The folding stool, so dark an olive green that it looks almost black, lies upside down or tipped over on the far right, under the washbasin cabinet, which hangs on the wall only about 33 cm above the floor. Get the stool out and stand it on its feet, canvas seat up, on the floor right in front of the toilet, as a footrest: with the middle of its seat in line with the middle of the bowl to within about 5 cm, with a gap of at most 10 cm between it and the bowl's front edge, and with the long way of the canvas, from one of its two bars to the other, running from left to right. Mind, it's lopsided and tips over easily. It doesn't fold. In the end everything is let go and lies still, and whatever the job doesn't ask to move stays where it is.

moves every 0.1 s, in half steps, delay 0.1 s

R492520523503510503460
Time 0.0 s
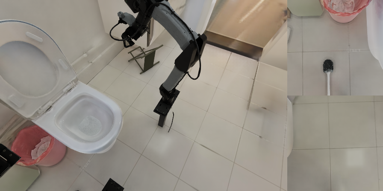C557 R482622409459588526553500585098 L390624257460589522553503585098

R486538545509520505460
R479550560512526508472
R476544573518530512493
R473536580523534519500
R475530582525534520500
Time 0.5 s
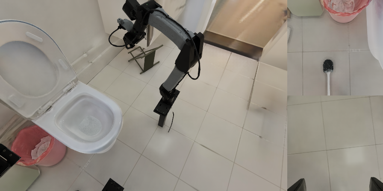C557 R479635416463588531562498578053 L390624257460589522553503585098

R478530583526534522500
R477530585526536522500
R479526580526534522500
R480528582529536523500
R480534584529536523500
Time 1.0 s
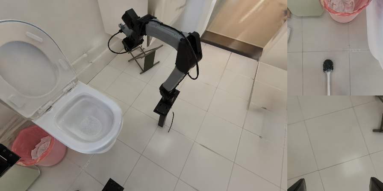C557 R477647427465581546576496565053 L390624257460589522553503585098

R485532580526534522500
R486534581526536522500
R488536581529538523500
R489532574526534522500
R495536571526536522500
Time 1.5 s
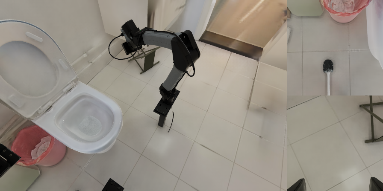C557 R476661437470574560587495550053 L390624257460589522553503585098

R496534575530536525500
R499524565527532524500
R502526562527532524500
R501516560529532523500
R503516555528532521500
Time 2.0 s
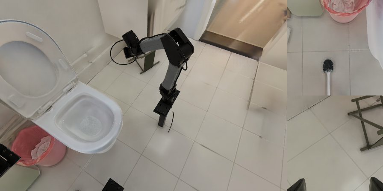C557 R476672446475565571594499534053 L390624257460589522553503585098

R505506543522526517500
R505500539520522518500
R506496534520520518500
R508504529517518515500
R511508526515518511500
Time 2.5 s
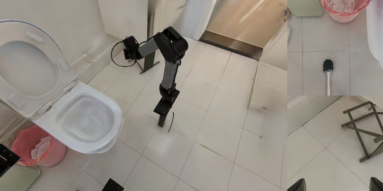C557 R476677450479558579597502524053 L390624257460589522553503585098

R510502524515516511500
R510500524513516512500
R511502521513514510500
R511504521512514508500
R511502517509512507500
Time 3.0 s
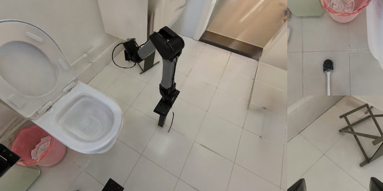C557 R477680452481554582598505519053 L390624257460589522553503585098

R510496513509510505500
R509490511509508505500
R509492511506508504500
R510494509506508504500
R510496509505508502500
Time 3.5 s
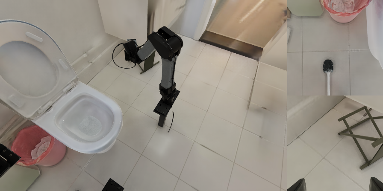C557 R477680453482552584598506517053 L390624257460589522553503585098

R508496508503506503500
R504500505
hold
hold
hold
